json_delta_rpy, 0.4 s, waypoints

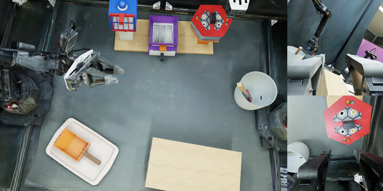R 286 -199 243, 1 -1 -100, 100 0 1, 39. L 20 111 280, -13 -96 27, -81 26 53, 33. Camera -225 24 916, 29 2 -96, 10 -99 1

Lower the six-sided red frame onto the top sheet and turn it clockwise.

{"right": {"position": {"x": -1.2, "y": -4.2, "z": -0.5}, "rotation": {"roll": -0.4, "pitch": 0.3, "yaw": 0.4}, "grip": 0.61}, "left": {"position": {"x": 0.0, "y": 0.1, "z": -0.2}, "rotation": {"roll": 0.0, "pitch": 0.0, "yaw": 0.1}, "grip": 0.52}}
